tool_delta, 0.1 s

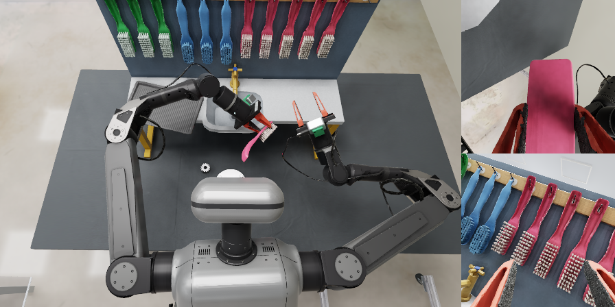R 221 668 467, -40 -42 81, 88 -44 20, 53. L 119 803 449, 76 59 -26, 63 -76 14, 34. Camera 1172, 1 91 41, 100 -1 0

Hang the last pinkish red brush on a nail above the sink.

R504455455510507491501 L505513496499499492466
